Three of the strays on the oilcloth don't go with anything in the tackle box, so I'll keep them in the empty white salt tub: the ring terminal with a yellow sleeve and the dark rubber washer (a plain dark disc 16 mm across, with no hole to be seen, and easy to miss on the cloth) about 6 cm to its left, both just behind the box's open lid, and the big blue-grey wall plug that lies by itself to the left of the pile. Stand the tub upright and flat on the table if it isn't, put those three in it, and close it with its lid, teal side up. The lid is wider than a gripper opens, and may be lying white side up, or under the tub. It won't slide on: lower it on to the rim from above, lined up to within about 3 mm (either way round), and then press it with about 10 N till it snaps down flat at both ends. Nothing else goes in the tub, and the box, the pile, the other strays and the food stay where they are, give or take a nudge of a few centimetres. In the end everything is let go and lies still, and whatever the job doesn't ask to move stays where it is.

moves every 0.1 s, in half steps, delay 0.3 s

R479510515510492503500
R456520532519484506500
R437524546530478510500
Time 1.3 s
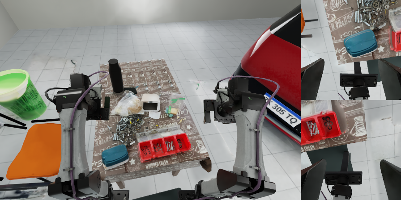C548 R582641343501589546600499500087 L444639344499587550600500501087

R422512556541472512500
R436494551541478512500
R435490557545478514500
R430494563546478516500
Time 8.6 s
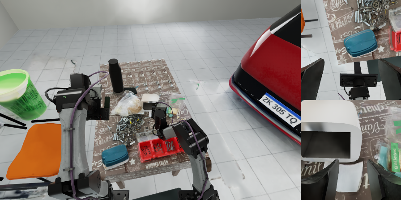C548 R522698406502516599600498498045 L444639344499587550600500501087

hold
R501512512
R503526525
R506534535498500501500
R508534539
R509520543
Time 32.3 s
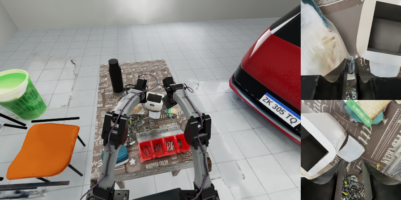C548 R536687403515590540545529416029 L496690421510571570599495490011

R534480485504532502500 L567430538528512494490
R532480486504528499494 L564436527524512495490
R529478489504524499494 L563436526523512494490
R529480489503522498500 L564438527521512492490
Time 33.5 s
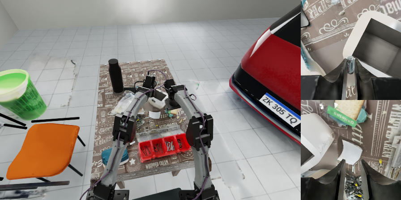C548 R539689399519593533520529406023 L506687435512560579599501484011

R513486498 L550450494510512490490
R506498498 L550450494510512490490
R500506500 L550452494510512490490
R499508498 L547452493510510490490
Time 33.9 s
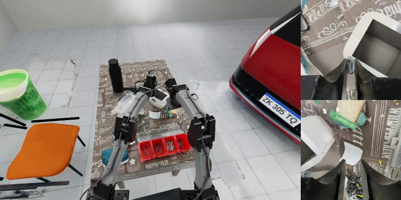C548 R542685398522591535518531407023 L507687435512559580599502484011

R497506500 L541454495510510490490
R497506500 L529454499510506490490
R498504501 L511454505510502493490
R497504502 L493458510508498494490
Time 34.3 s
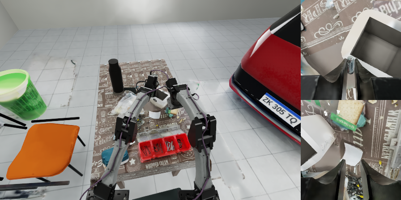C548 R543685398523591534518531406023 L512687434516559579598501480011

R497504502 L488458511509496496490
R497502502 L483464510509494499490
R497502502 L480478507506494501490
R497502502 L479480505504494502490
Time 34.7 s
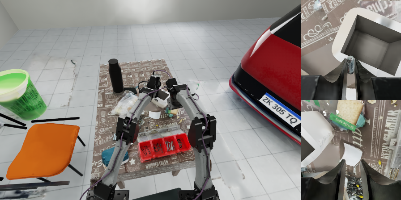C548 R543685398523591534518531406023 L516684434521557579597498476011

R497502502 L482486503502494503490
L487496502
L487504502
L488504501
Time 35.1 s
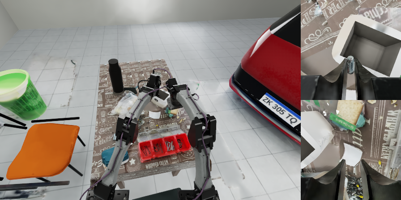C548 R543685398523591534518531406023 L516681434521555581597497476011

L490506500
L493504500
L494504499
L494506499
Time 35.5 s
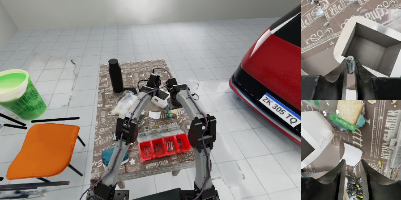C548 R543685398523591534518531406023 L515681434520555581597498478011

L497504500
L497504500
L499504498
L500504497
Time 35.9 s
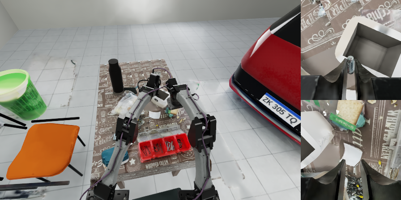C548 R543685398523591534518531406023 L515681434519555581598499478011

L500504497
R500504500 L500504497
R499506498
R499506498
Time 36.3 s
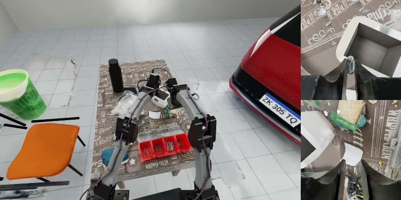C548 R542685398523591535518531407023 L514681434519555581598499478011

R500500517503490490500 L474498502500496500490
R502496533509480481500 L449494505500492500490
R504490546513472473505 L423488509502488499490
R509484550515468467505 L410472516506486498490
R505478548518472470500 L429466517509488496490
R504476549518472467500 L437462519512490496490
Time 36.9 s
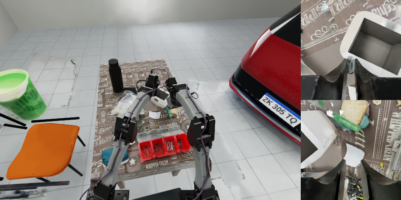C548 R543685401524590537524531408025 L508683434515558580598499482011

R503476552519472464500 L439468517512490496490
R505478551516476468500 L449476515508492497490
R506478555519476464506 L445478516508490497490
R508476559521474460506 L439476517508490497490
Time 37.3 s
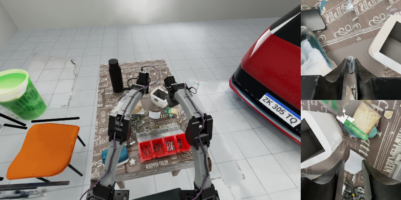C548 R543684407529584545541532414028 L494679435509557581599499490011

R507472564521472455507 L451476514508492497490
R506470570522472452500 L463474510509494499490
R506468570522472449505 L485476506509498499490
R508468569523474446500 L501482504508500497490
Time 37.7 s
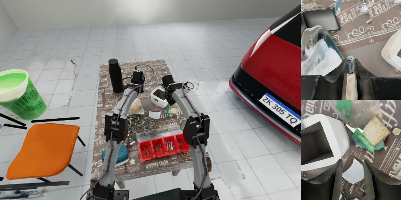C548 R544683413535577553556529422035 L484678437504557582600499496011

R510468565522478445505 L506486505506502498490
R509468563522482445500 L507492507506502498490
R507478557516486454500 L507492507506502498490
R505482551514490465500 L507492507506502498490
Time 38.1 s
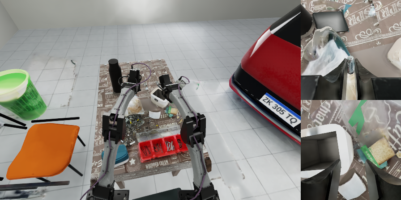C548 R544682421542565564572519433040 L481676437502556583600499498011

R505480541514496475500 L506492505506502498490
R507482530511498482500 L506494505
R503484525511500487500 L507492503
R500488524510502493500 L507492503
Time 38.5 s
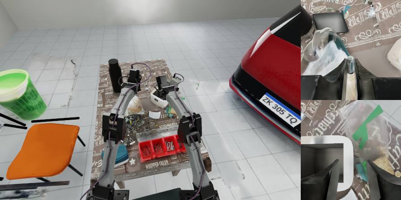C548 R545683427547556568579507440042 L481676438503555583600499498011

R499492523508502494500 L503494500
R501496519505504494500
R505502511503504493500
R506500505501504492500 L502506499
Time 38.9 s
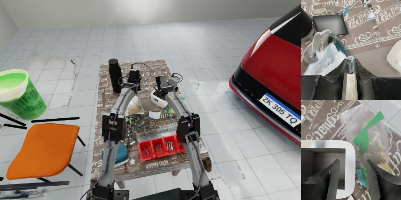C548 R544684430548553570580506441042 L481675438503553585600498498011

R509500499500504493500 L502506499
R509494499503502493500 L502504499
R507492500503502493500 L502504499
R507492500503502493500 L499504498
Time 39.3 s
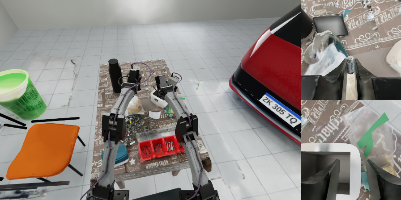C548 R544685432548553570580506440042 L481675438503553585600498498011

R507482503505504494500 L499504498
R507482503506504495500
R502484503506502498500
R500486503
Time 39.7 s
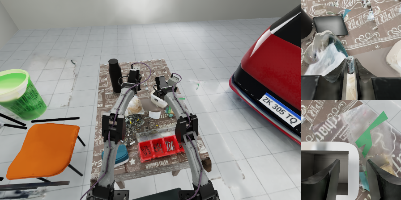C548 R545686431549553569580504440042 L481675438503554584600498498011

R498488501
R497488500
R498484501
R497482500
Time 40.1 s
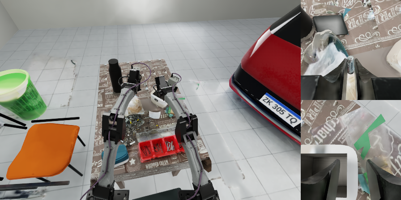C548 R545686432551552569579503439042 L481675438503554584600498498011

R497484500
R499484498
R499484498
R499488498
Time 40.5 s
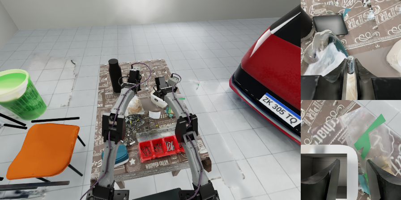C548 R545686432551551569579504439042 L481675438503554584600498498011

R497494500
R498504501
R498508501
R498508501
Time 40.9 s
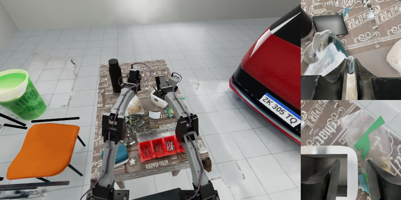C548 R545683432550550570579505439042 L481675438503554584600498498011

R496522501494498499500
R491538501490498497500
R491550501489498495500
R493566500486498495500
R498592494480498492500
R503600493477498492500
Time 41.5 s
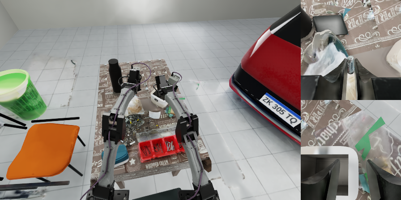C548 R544681433550549572580507440042 L481675438503554584600498498011

R504596495480498492500
R503588493481500494500
R504578492484500495500
R504572495484500495500
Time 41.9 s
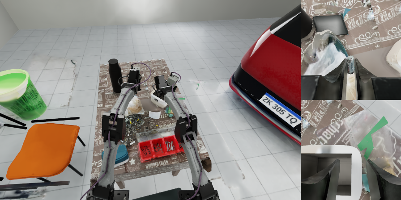C548 R544685433550550571580505440042 L481675438503554584600498498011

R504570495484500495460
R504566495485500496460
R504562495485500496477
R504550492488500497500
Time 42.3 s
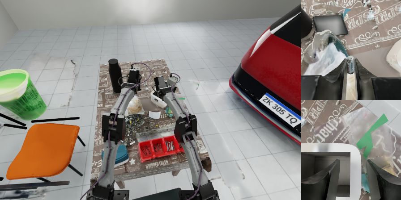C548 R544687432550551570580504440024 L481675438503554584600498498011

R503538493490500497500
R504538492489498498500
R504536492490500497500
R504536492490498497500
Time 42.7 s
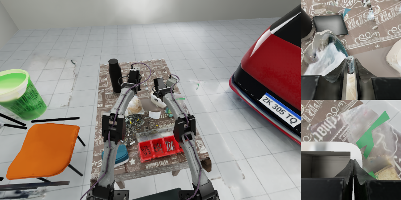C548 R544689433551552569580502440000 L481675438503554584600498498011

R503520493493498500500
R503506493496498501500
R498490494498498504500
R498480494501498504500
R485474493497486502500
R473470493491474501500
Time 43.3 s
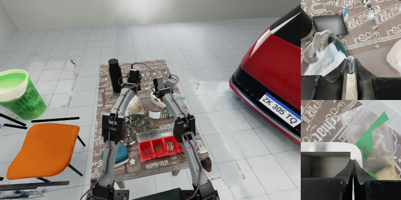C548 R544689433552550569580501440000 L481675438503554584600498498011

R465470493490462500500
R461470494491454501500
R454472494494446505500
R448474496497444507500
R442476498499440508500
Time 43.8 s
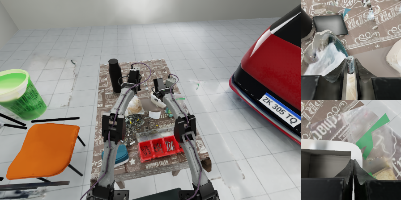C548 R543689432547552572585496447000 L481675438503554584600498498011

R436478500499438508500
R431478501500440510500
R430480499500444510500
R429482497501448512500
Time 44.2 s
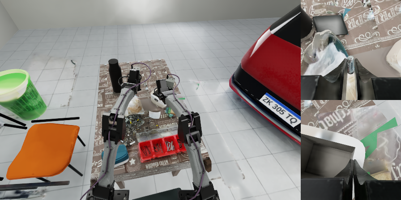C548 R541690432533553578594494465000 L481675438503554584600498498011

R432482495501450512500
R452462498506458508500
R467450499507468507500
R468450496507470507500
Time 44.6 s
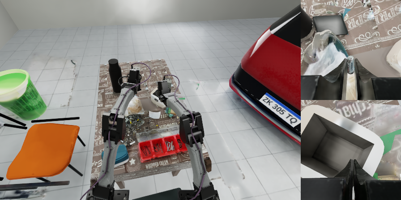C548 R533694431513557581599495487000 L481675438503554584600498498011

R466450495507474507500
R468450494507478507500
R470450492506482508500
R470450492506484508500
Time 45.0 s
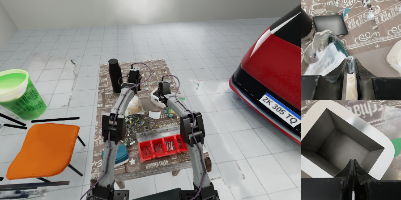C548 R533694432505557582600495497000 L481675438503554584600498498011

R471450491506486508500
R473450493506488508500
R473450493507488510500
R475452493506490508500
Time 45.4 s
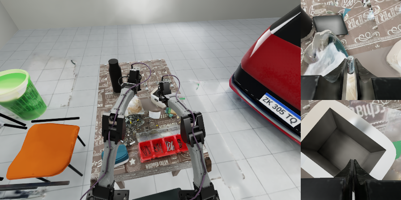C548 R532694432503557582600495500000 L481675438503554584600498498011

R480452497507494507500
R487454502508498504500
R492458506510500503500
R499464508511502502500
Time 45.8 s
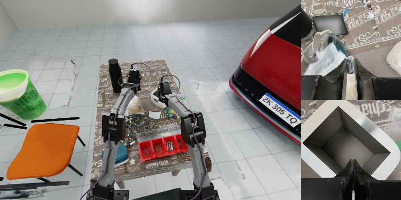C548 R530694431497559581600498505000 L481675438503554584600498498011

R507468513510504500500
R512476513510506500500
R513480515508506501500
R511484515508504501500
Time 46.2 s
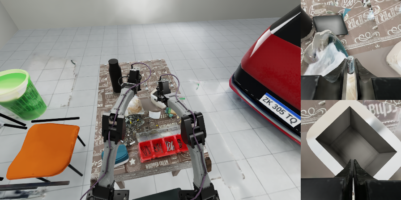C548 R527691429494558581600499508000 L481675438503554584600498498011

R511484515507504500500
R507486513507504500500
R506488508506504501500
R506490508
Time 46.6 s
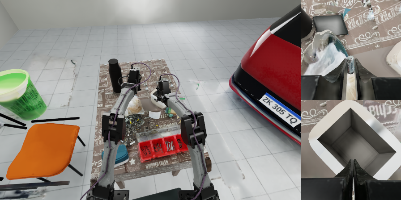C548 R527690430494558582600499508000 L481675438503554584600498498011

R505492506
R505494504
R504496502
R504496502
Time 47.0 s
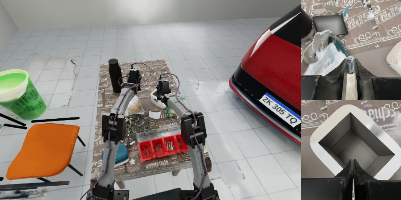C548 R527689431495556583600499507000 L481675438503554584600498498011

R501496502
R501496502
hold
hold
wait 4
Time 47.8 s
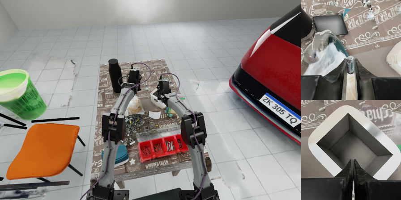C548 R528689431496556583600498506000 L481675438503554584600498498011

hold
hold
hold
R492486499500484500514
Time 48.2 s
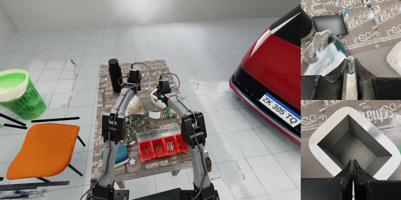C548 R527689431496555583600499506000 L481675438503554584600498498011

R482470499500468500513
R473468497500452497519
R468472494499442496508
R465492486498434494511
R461510481497432492507
R459520478496430491511
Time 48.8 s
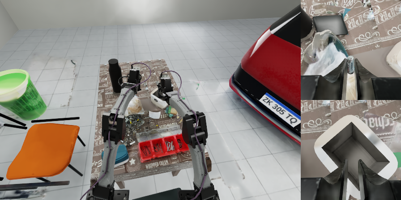C548 R527682433485552584598500518021 L481675438503554584600498498011

R455520479499428491507
R453526480499428491510
R455546479496430491506
R461574477489436491508
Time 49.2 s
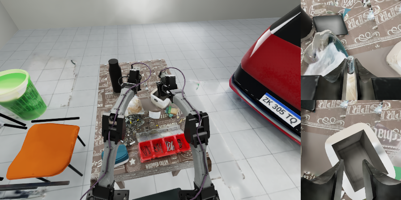C548 R524677433463550579590497544034 L481675438503554584600498498011

R465602476483440490505
R471626474476454490500
R474634472473466490500
R477636472473476493500
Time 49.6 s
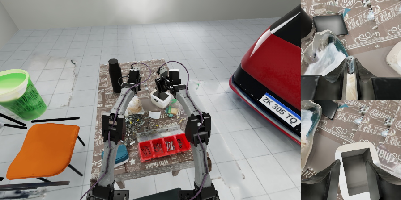C548 R520669434445544571575490565044 L481675438503554584600498498011

R481632477474480494500
R483632480474484494500 L488500501500498500490
R485636479472486496500 L475500503500496500490
R485632479472488496500 L466500505500494500490
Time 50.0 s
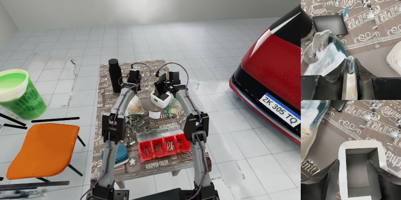C548 R518676433440548564569491572044 L481675438503554584600498498011

R486624478475488496500 L456500507500492500490
R486616478475488496500 L459500505500492500490
R486610478478488496500 L466500505500494500490
R486604478478488496500 L482500503
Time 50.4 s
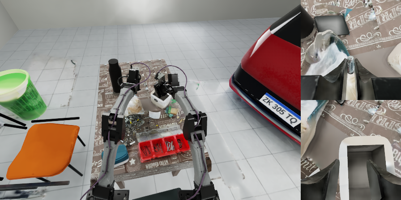C548 R518683432440552561569493572044 L478675439501554584600498499011

R486598478479488498500 L491500501
R486596478480488497460 L494500502
R486594478480488497460 L494500502
R486594478480488497475 L494500502
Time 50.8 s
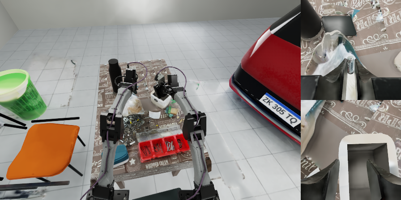C548 R518685433440553561569494572044 L475675439500554584600498502011

R489588478480490497500 L494500502
R494566482484492499500 L494500502
R498554484486496498500 L496500501
R498554484486498498500 L496500501
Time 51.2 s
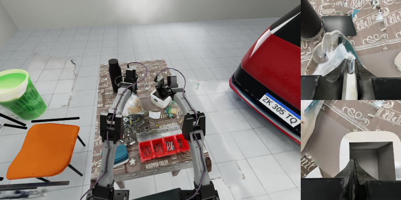C548 R518690432439554557566496575000 L475675439500554584600498502011

R498552484485500496500
R491552474485490496500
R484552465485480496500
R477552455485470493500
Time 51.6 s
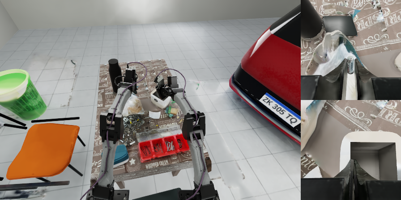C548 R517690432437553556565496576000 L474675439499554584600498502011

R474552444483466493500
R471554437481462494500
R468554429476460495500
R468554425478460494500
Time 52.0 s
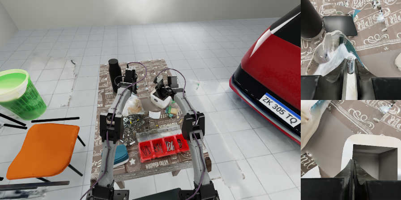C548 R516690431432552551556492582000 L474675439499554584600498502011

R467554420478462494500
R468556415480462492500
R468554415480464490500
R474552427480474490500
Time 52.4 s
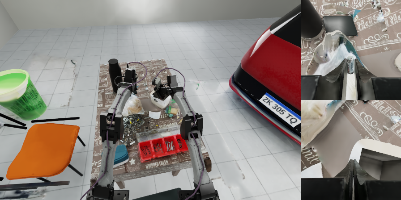C548 R513690428424552540540488591000 L474675439499554584600498502011

R479550431482476489500
R484548440486478491500
R491542450489480491500
R497534462490488493500
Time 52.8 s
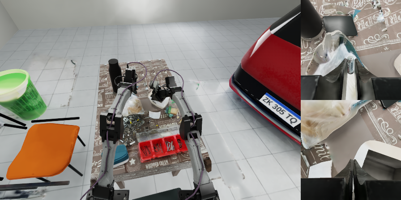C548 R508692421420553528525487596000 L474675439499554584600498502011

R502526469494490492500
R505518476500490493500
R504506482505488494500
R503490490509490496500
